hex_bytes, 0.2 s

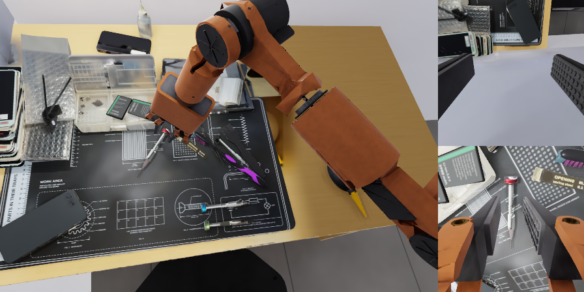R -41 538 272, -21 96 16, 88 26 -41, 24. L -325 268 140, 2 100 -3, 11 -3 -99, 73. Camera 608, 12 90 41, 99 -13 0

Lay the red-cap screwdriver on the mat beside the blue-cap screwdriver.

80F80084D7FC7FB7F5A5B800800800800800800000
